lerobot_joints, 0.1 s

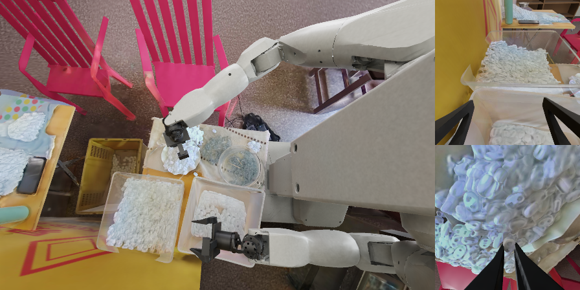R joints -32 -34 54 88 44 -16 79, 567 -134 57, 9 4 -99, 91 41 10, 13. L joints -31 3 2 -126 4 26 0, 446 240 180, 93 -1 -36, -1 -100 1, 89. Camera 371 77 875, 1 -24 -97, -100 -5 0
{"right_j1.pos": -32.4, "right_j2.pos": -33.7, "right_j3.pos": 53.7, "right_j4.pos": 87.7, "right_j5.pos": 43.7, "right_j6.pos": -15.9, "right_j7.pos": 78.7, "right_grip.pos": 14, "left_j1.pos": -30.9, "left_j2.pos": 3.4, "left_j3.pos": 2.2, "left_j4.pos": -126.0, "left_j5.pos": 4.0, "left_j6.pos": 26.2, "left_j7.pos": 0.0, "left_grip.pos": 99}

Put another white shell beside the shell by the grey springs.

{"right_j1.pos": -30.1, "right_j2.pos": -38.7, "right_j3.pos": 53.0, "right_j4.pos": 94.5, "right_j5.pos": 42.6, "right_j6.pos": -16.2, "right_j7.pos": 80.4, "right_grip.pos": 0, "left_j1.pos": -30.9, "left_j2.pos": 3.4, "left_j3.pos": 2.2, "left_j4.pos": -126.0, "left_j5.pos": 4.0, "left_j6.pos": 26.2, "left_j7.pos": 0.0, "left_grip.pos": 99}
